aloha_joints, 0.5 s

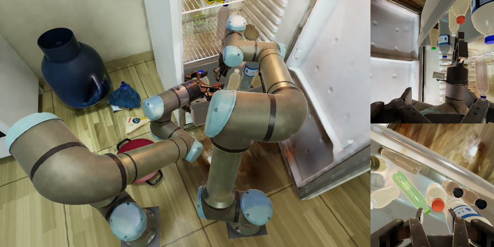R joints 77 -73 89 -110 -86 -52, 635 -221 386, 7 6 -100, -63 78 1, 46. L joints 42 -89 130 -209 -97 2, 463 -143 558, 56 -80 -21, 82 58 0, 87. Camera -127 22 1187, 53 -3 -85, -10 -99 -2
[0.730, -1.557, 2.266, -3.646, -1.690, 0.032, 0.99, 1.338, -1.277, 1.552, -1.915, -1.497, -0.903, 0.53]

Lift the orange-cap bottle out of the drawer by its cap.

[0.730, -1.557, 2.266, -3.646, -1.690, 0.032, 1.00, 1.350, -1.272, 1.584, -1.952, -1.496, -0.919, 0.53]
